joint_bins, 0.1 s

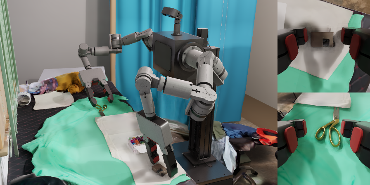R joints -34 40 46 -58 -65 -101 87, 406 -287 47, -14 79 -60, 99 16 -2, 106. L joints -138 -40 129 -88 -75 115 137, 325 558 31, -26 -8 -96, -23 97 -2, 106. Camera 856 1679 849, -32 -88 -34, -94 34 0

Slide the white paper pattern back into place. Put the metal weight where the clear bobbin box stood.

128 128 128 128 128 128 128 255 128 128 128 128 128 128 128 255
